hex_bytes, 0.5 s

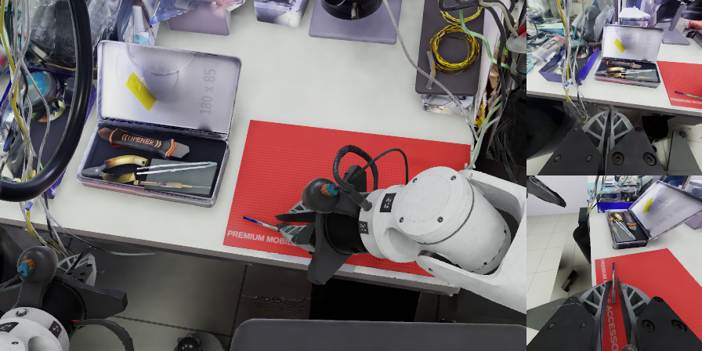R -61 821 337, -70 65 29, 38 0 92, 13. L -297 781 289, 4 64 76, 100 0 -5, 0. Camera 856, -9 89 44, 99 10 0

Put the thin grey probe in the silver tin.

7C280186D800800800BB2800800800800800800FFF
